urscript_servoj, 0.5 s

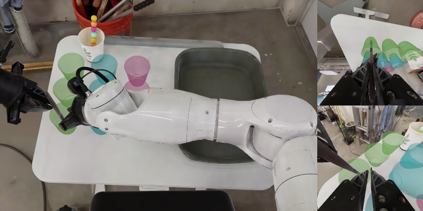R joints -23 -80 -3 -88 98 31 -40, 440 208 71, 43 51 -74, 71 -70 -7, 3. L joints 5 -16 10 -92 138 -8 61, 411 246 142, 11 -61 -78, 99 14 3, 12. Camera -3 8 858, 50 -2 -87, 0 -100 3
servoj([-0.4001, -1.3946, -0.0601, -1.5402, 1.7184, 0.5446, -0.7026]) # right
rq_move(246) # right
servoj([0.0883, -0.2710, 0.1822, -1.6049, 2.4080, -0.1409, 1.0648]) # left
rq_move(220) # left

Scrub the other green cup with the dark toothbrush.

rq_move(255) # right
servoj([0.0966, -0.2747, 0.1863, -1.5990, 2.4084, -0.1337, 1.0556]) # left
rq_move(255) # left
